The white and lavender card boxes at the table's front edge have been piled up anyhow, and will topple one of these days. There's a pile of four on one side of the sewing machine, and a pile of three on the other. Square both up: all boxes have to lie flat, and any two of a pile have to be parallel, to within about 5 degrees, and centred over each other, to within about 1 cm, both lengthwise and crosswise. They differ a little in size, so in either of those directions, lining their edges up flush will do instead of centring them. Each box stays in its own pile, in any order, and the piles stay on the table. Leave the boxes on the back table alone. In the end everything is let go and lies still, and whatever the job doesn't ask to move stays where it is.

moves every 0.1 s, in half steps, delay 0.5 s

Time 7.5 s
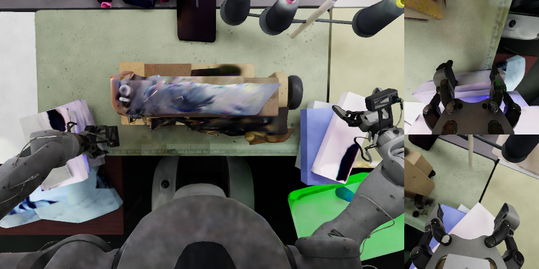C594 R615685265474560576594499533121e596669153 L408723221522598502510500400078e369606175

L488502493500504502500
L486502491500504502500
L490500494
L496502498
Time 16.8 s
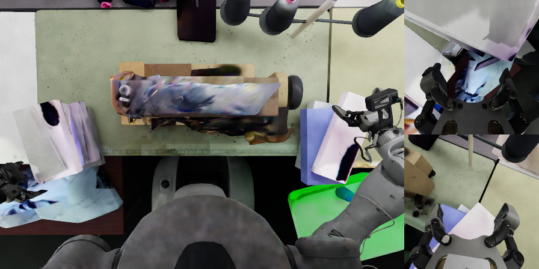C594 R615685265474560576594499533121e596669153 L351716191538588529564498423119e375609145

L497508560496522508500
L504514554494520510500
L504510542496514508500
L510508508494506504500e501492522
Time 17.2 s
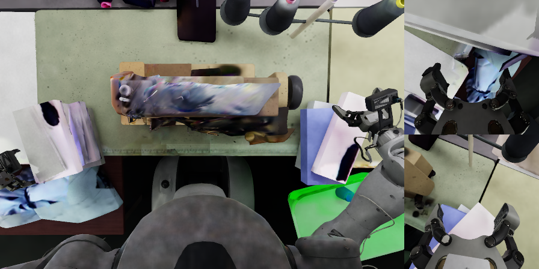C594 R615685265474560576594499533121e596669153 L344717201538590521550500413119e371609161

L516506493e499502474
L526502501
L528498511
L530498511e502524446
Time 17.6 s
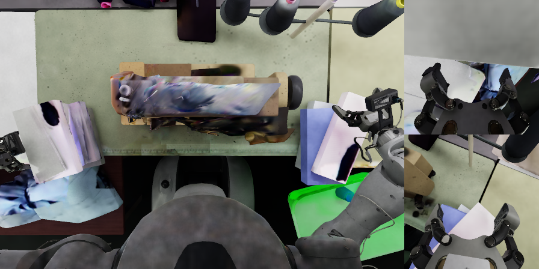C594 R615685265474560576594499533121e596669153 L344718215537592516537502407119e369606177

L532498509e502520454
L520498511
L516498507500498500500
L514502499
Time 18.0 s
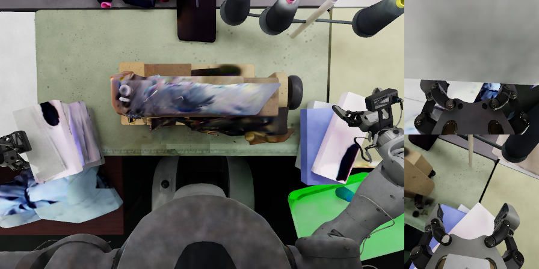C594 R615685265474560576594499533121e596669153 L348719215536593513535499406119e369606175

L520502501
L510502498
L508502496e500488504
L508502496e498486504
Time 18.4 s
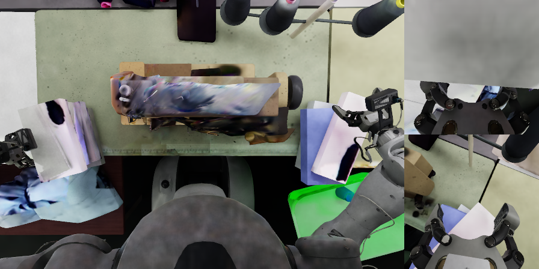C594 R615685265474560576594499533121e596669153 L353719217536592514535500406119e370609168

L510502494
L510504496498498500500
L510502496
L508502496
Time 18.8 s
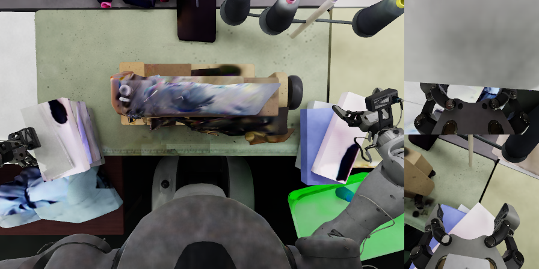C594 R615685265474560576594499533121e596669153 L355719218535592514536500407119e370610166

L504502496
hold
hold
hold
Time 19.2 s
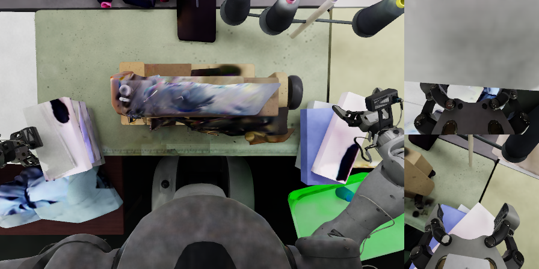C594 R615685265474560576594499533121e596669153 L357719218535592514537500407119e370609166

hold
L486500493
L470500491
L451494512498490506500
L445486532496480510500
L448480550496476510491
L447482554494474510491
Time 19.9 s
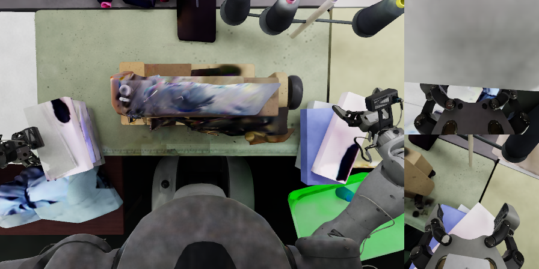C594 R615685265474560576594499533121e596669153 L358719218536592514537500407119e370609166

L456488540494478510494
L458490540493478512494
L458492546491472512495
L470494539494480510500
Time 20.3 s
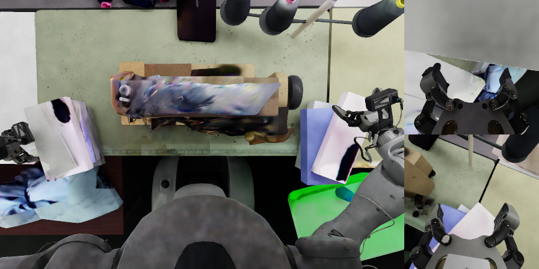C594 R615685265474560576594499533121e596669153 L351717222532593516546500411118e369608171

L470498537492480510494
L464496548491472512494
L474496539494482510500
L476498539494480508493
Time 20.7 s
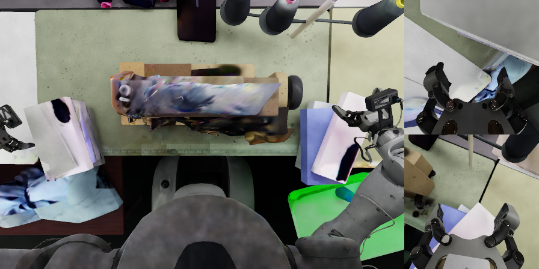C594 R615685265474560576594499533121e596669153 L344714233523596518562500421109e370604181

L470498551494470510494e527504573
L482496541496482508500e523500559
L480500533492482510494
L480500547490470510494
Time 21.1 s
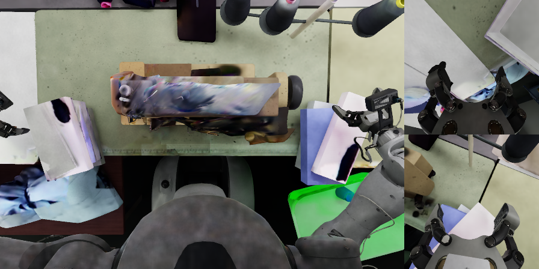C594 R615685265474560576594499533121e596669153 L339712243514597517574501433102e372603193

L505506566488468507491
L521514559486468507493
L542522542486470505490
L559524529488474501493
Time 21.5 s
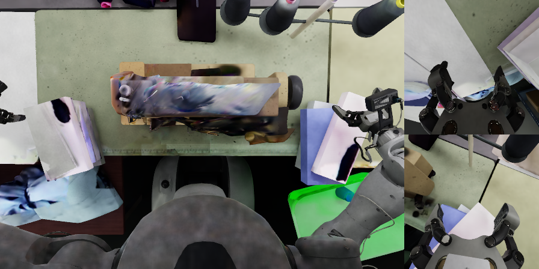C594 R615685265474560576594499533121e596669153 L337712253507598516584502446096e376604205

L555520517490480500500
L559518515490482500500
L566520509490482500500e521488525
L574522507490482498500
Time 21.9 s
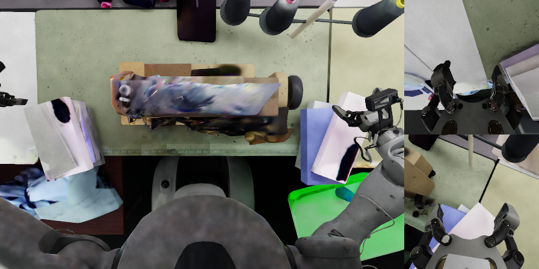C594 R615685265474560576594499533121e596669153 L339713265500600508595503468085e382609215

L566522499486484501500
L568522497488484499500
L572522499490484500500
L570522495490484500500
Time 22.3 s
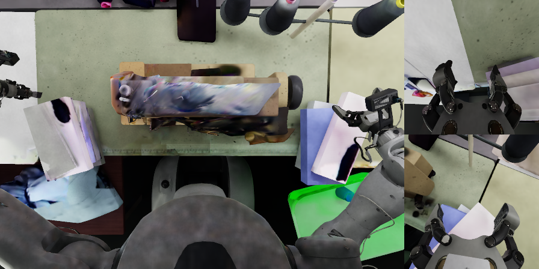C594 R615685265474560576594499533121e596669153 L352717269499600501599501484081e386609220

L572520495490486500500
L552514496492490500500
L527506487e512486511
L509502474e502476502
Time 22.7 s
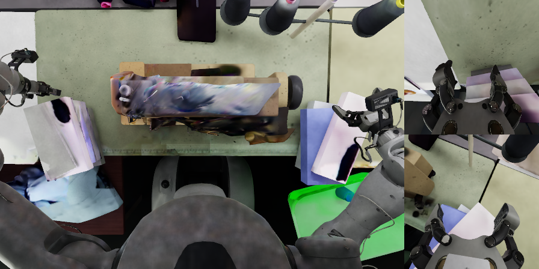C594 R615685265474560576594499533121e596669153 L366721270500600493600500497081e390607224

L502500466
L505498468
L503498480
L503498482500502500500
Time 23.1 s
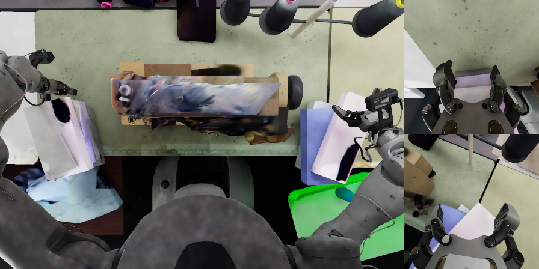C594 R615685265474560576594499533121e596669153 L378725269501599487600500506081e392606226

L503500484
L505500480498502500500
L501500486
L501502488500502502500
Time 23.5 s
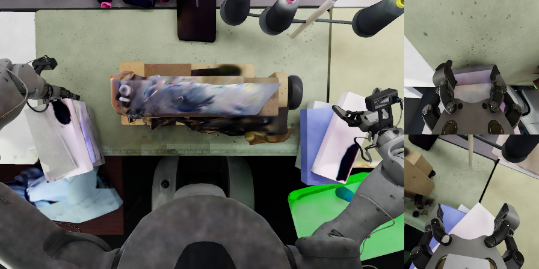C594 R615685265474560576594499533121e596669153 L380725264501599487600500506081e391602225

L501502486500504502500e506488504
L503502482e508488506
L503500484
L503500486498504500500
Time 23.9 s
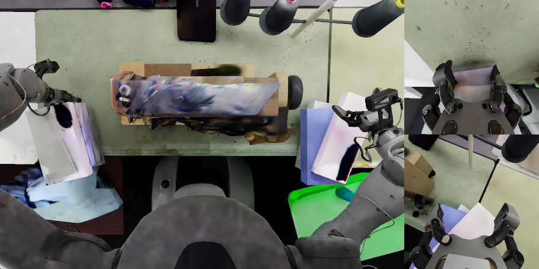C594 R615685265474560576594499533121e596669153 L381724261501599487600499505080e390600224

L503500486
L501502488
L496502492
L496502494
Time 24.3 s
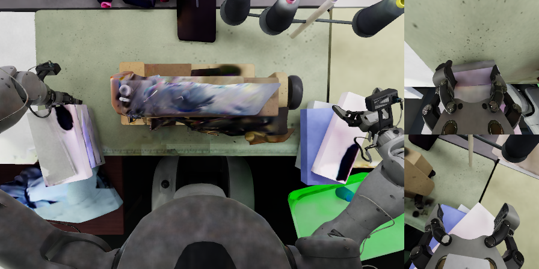C594 R615685265474560576594499533121e596669153 L382725260501599488600500503080e391598225

L496502494
L496502494
L496502494
L496502496
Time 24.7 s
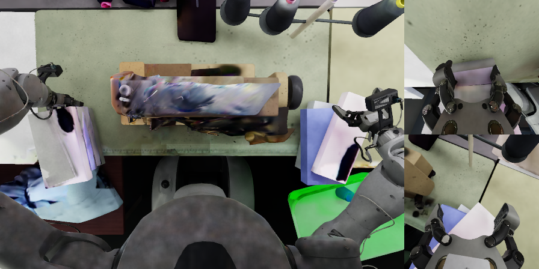C594 R615685265474560576594499533121e596669153 L383724258501599488600499501080e390597224

L496502496
L498500498
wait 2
R530502493494496494500 L495500516
R559502489488492489500 L490500534
R550500492490496492500e558458493 L496500534
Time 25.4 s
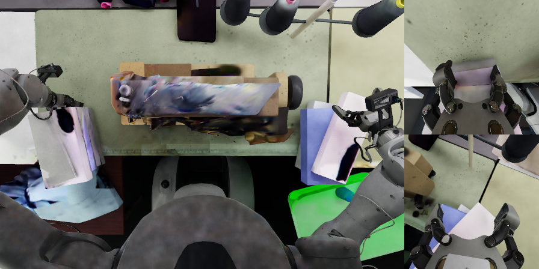C594 R615685265474560576594499533121e597669153 L383725258501599487600499501080e391597224

R550500492490496490500e560450491 L498488536502502500515
R561508485485492487500 L498480540502502500515
R577504483483492485500 L498474554504500500510
R579500486485492485500 L498462550502500498524
R577502485485492485500e560434511 L496450550502500498523
R577502485485492485500e558428511 L496442552504500500516
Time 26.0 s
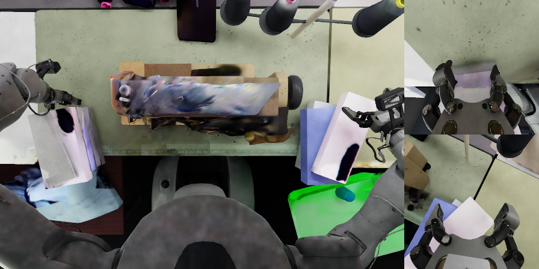C594 R623685264475565571593496537121e604663153 L381725261500599486600500501083e392600226

R551504488489494487500 L500460540
R550506492491494488500 L503462532
R563512489487492485500e548414510 L503454526
R577514485483492483500 L501442532
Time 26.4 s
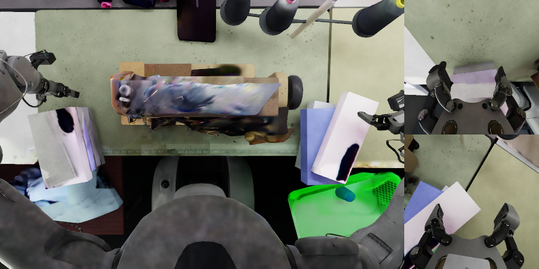C594 R637686261477575563590492543121e615654155 L379719268500599484600500501108e394600228

R551512484485494487500 L501462524
R541530490485494485500 L501484516
R544548496483492479500e519458533 L504496508
R544550494483492479500 L504496508
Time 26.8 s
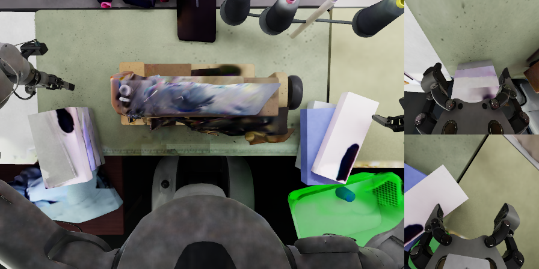C594 R648687259481580556587488548121e623643157 L378711273500599485600501501117e395598228

R516554505483496479500 L504496508
R493564516485500477500 L504496508
R481550513487496483500 L502498506
R476524507492496494500e505478518 L502498504
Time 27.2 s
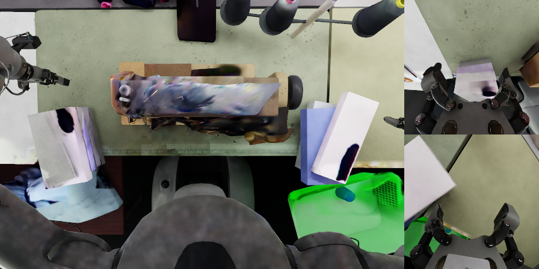C594 R659691258487587548583483553121e630628160 L378705276500599485600501501117e395595228

R473506511
R467502511
R467500511
R467500515
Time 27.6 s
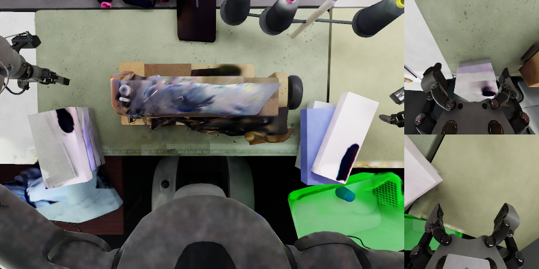C594 R662702260500592538580477556121e632623167 L378705276500599486600500501117e395595228

R469500517
R467502515
R467502515 Le508496506
R467502513 Le508496506
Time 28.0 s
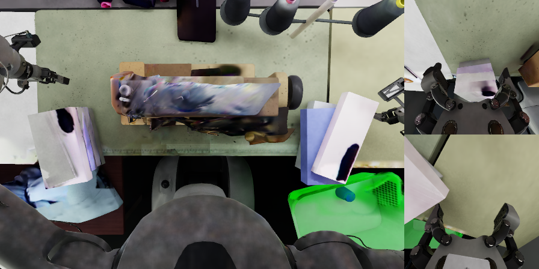C594 R657703262501593536579476557121e633620169 L378705277500599486600500501117e395595228

R467500513 L496500498
R480502507
R480502505
R480502505
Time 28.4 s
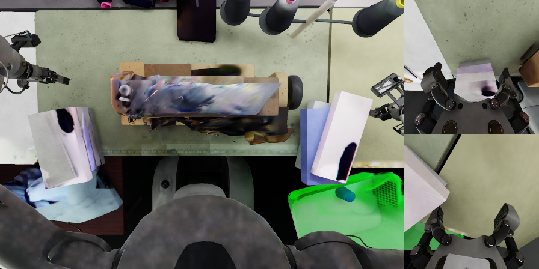C594 R651703265502593537579476557121e633619170 L378705277500599487600500501117e395595228

R478502507
R486502503
R488502501
R488502501
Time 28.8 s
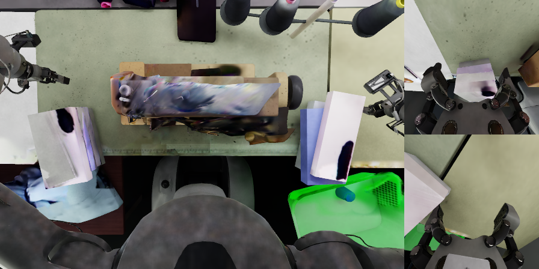C594 R646703267501593537579476557121e634618172 L378705277500599487600500501117e396595229

R486502501
R488502501
R488502503
R488502503
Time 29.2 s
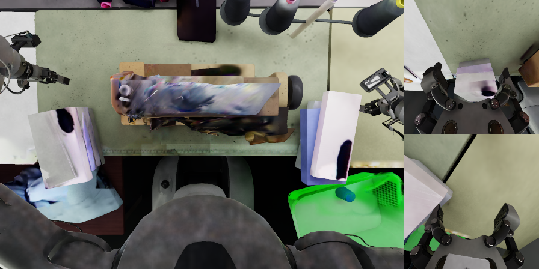C594 R644703268501593537579476557121e634617173 L378705277500599486600500501117e396595229

R490500502
R494500498
hold
hold
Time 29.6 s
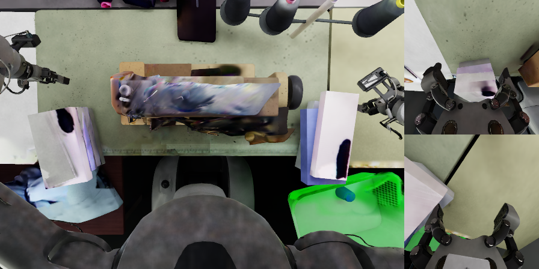C594 R642703269501593537579476557121e634617173 L378705277500599486600500501117e396595229

hold
hold
R486500503
R472500509
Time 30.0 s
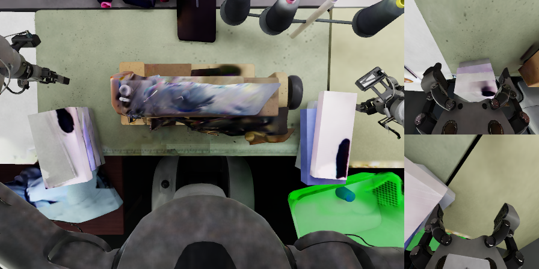C594 R640703269501593536579476557121e634617174 L378705277500599486600500501117e396595229

R476502507
R490502500
R514502497
R530502497
R534476504496504500495
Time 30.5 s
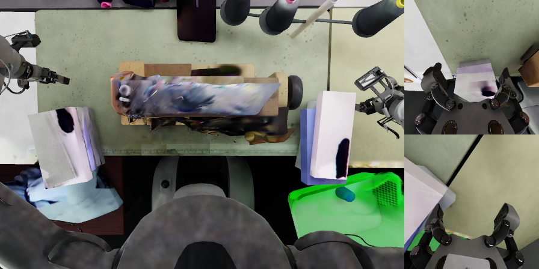C594 R639703269501593537579476557121e634617174 L378705277500599486600500501117e396595229

R524448507490506500495
R497422522486508499487
R477414527484512497490
R451438532486512495484
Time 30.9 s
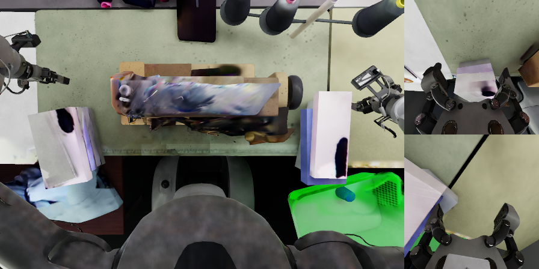C594 R638703270500593536578477558121e634616175 L378705277500599486600500501117e396595229

R435468529488512495489
R435486519486510495494
R437500519486512495490
R435508525484514495491
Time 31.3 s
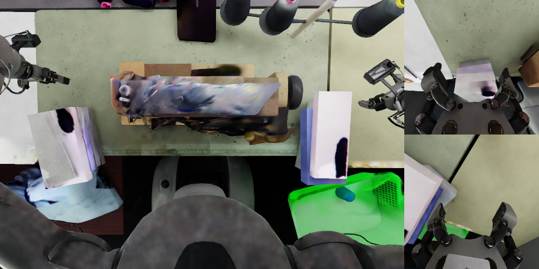C594 R640694270502596527582483555111e634613179 L378705277500599486600500501117e396595229

R439512521484512495494
R447520528482516495491
R450532534480524497491
R457548522478526497492
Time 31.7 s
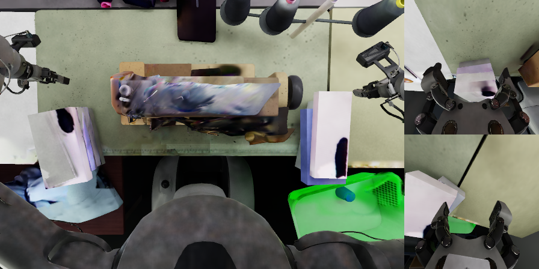C594 R628687275506598518587486547096e632605190 L378705277500599486600500501117e396595229

R466560506476526499500
R479568483476524501500
R487568471478524503500
R495544478488514501500
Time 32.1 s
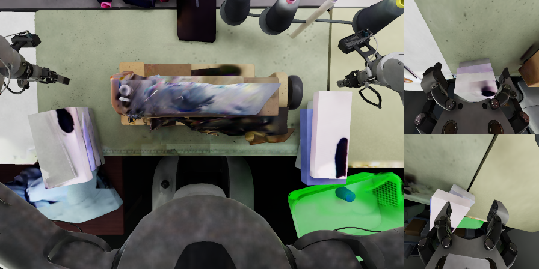C594 R616690280509599506593490536084e626599205 L378705277500599486600500501117e396595229

R501516480
R499500478e506484490
R501500472e509482484
R501498470
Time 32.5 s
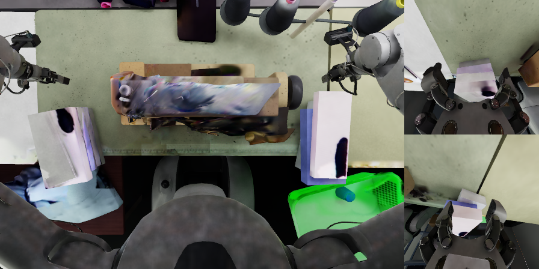C594 R610701280507599488598495519079e618601219 L378705277500599486600500501117e396595229

R497500470500496500500
R495500470
R497500472498496500500
R499500476
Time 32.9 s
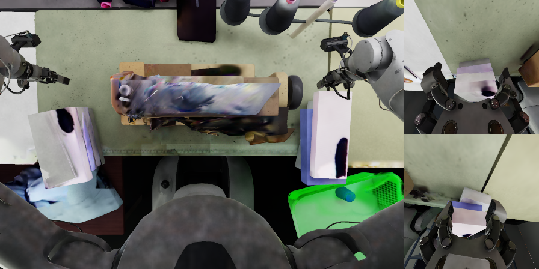C594 R609705276506599485599497516079e618602219 L378705277500599486600500501117e396595229

R499500480500498498500
R501502488
R500502490
R501500488500498500500
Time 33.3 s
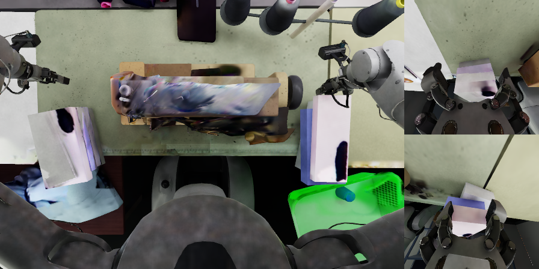C594 R608704270506599485598497518079e621600216 L378705277500599486600500501117e396595229

R501500486
R501502486
R501502488500498500500
R502502492
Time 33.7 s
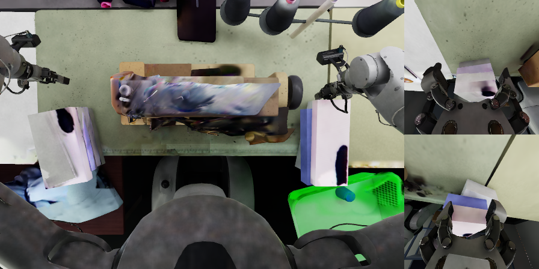C594 R607704267507599485598496519079e622600213 L378705277500599486600500501117e396595229

R502500496
R504500498
hold
R504502498
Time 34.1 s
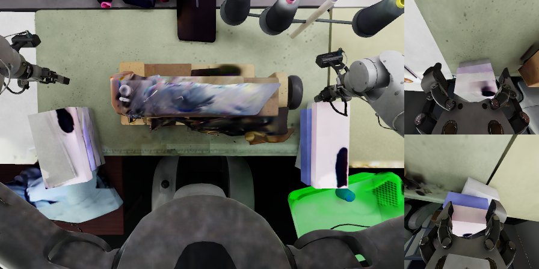C594 R607704265506599485598497520079e623600212 L378705277500599486600500501117e396595229

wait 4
R499500518
R498500536
R474498547506512504500
R452498546512526509500
R444498539513532513500
R446498536513534515500
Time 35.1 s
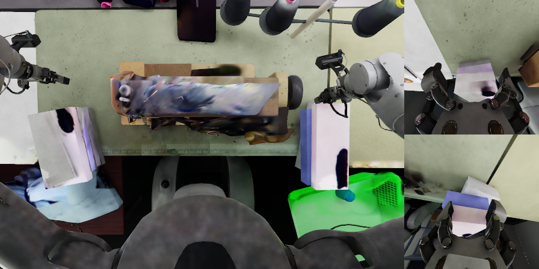C594 R607705264507599485598497521079e623600211 L378705277500599486600500501117e396595229

R449500528511534517494
R451500524509534516494
R455498518507536516495
R455496514507536516500
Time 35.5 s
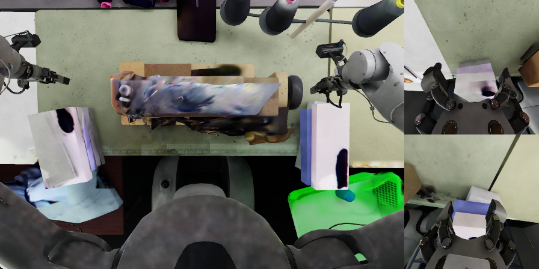C594 R602704273501599490600500508079e621601215 L378705277500599486600500501117e396595229

R457496510505536514500
R458496508503536514500
R460494504501536514500
R462494500501536514500
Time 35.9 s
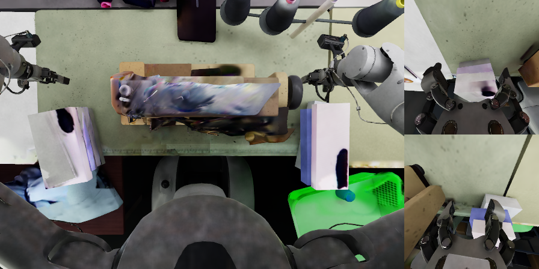C594 R592704278489599499598510483073e622603214 L378705277500599486600500501117e396595229

R462494494503536514495
R462494488503536512495e513500475
R465496472508536510500e520500461
R470498461512534507500
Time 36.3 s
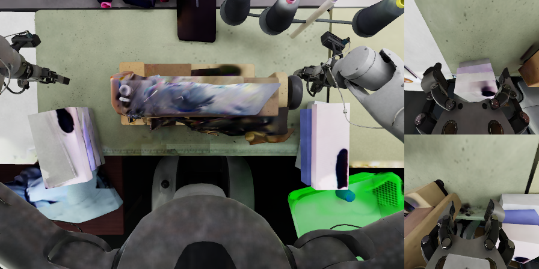C594 R584704281480598507589520458072e624606211 L378705277500599486600500501117e396595229

R477506439514528505500
R483512427518522503500
R487514431516518503500
R491516428516514497500
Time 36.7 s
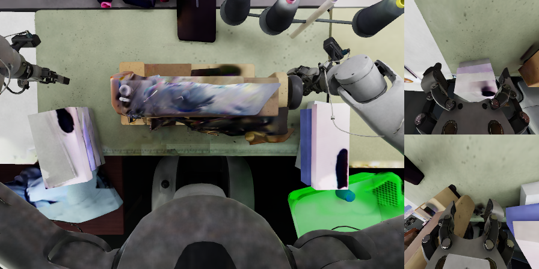C594 R577703280475596516572529437068e627608206 L378705277500599486600500501117e396595229

R495514428520510491500e511510436
R493512438514506493500e506506454
R507506468504504498500
R524498497
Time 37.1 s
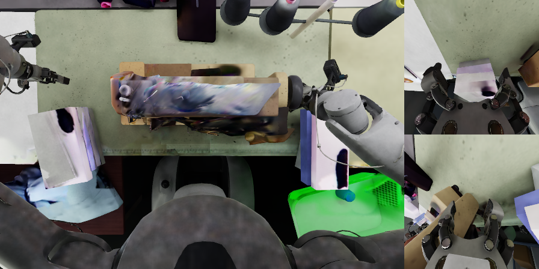C594 R573704270478592533559539429068e632611193 L378705277500599486600500501117e396595229

R536498508
R536498510
R534496512
R532498509
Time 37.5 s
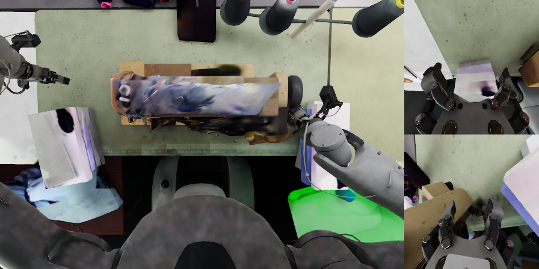C594 R573707257485589544556544430068e634614181 L378705277500599486600500501117e396595229

R526498507
R516498505
R514498505
R516500505
